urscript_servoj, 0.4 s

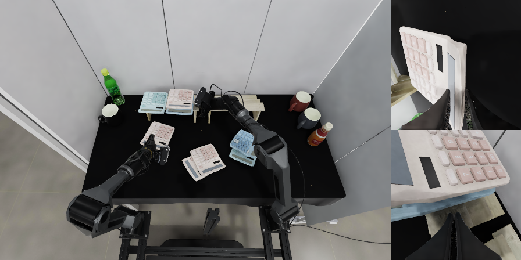R joints 25 126 -110 30 38 -61, 505 17 131, 45 59 -67, 88 -42 22, 0. L joints -23 74 -34 42 20 49, 306 234 84, 62 -3 -78, -75 28 -61, 14. Camera -128 41 985, 50 -1 -87, -3 -100 -1
servoj([0.4321, 2.2010, -1.9188, 0.5273, 0.6597, -1.0683]) # right
rq_move(255) # right
servoj([-0.4007, 1.2868, -0.5877, 0.7348, 0.3501, 0.8600]) # left
rq_move(218) # left

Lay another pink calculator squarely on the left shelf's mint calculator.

servoj([0.4294, 2.2148, -1.9087, 0.5277, 0.6737, -1.0713]) # right
servoj([-0.4485, 1.0966, -0.8761, 0.4677, 0.8834, 1.0414]) # left
rq_move(255) # left
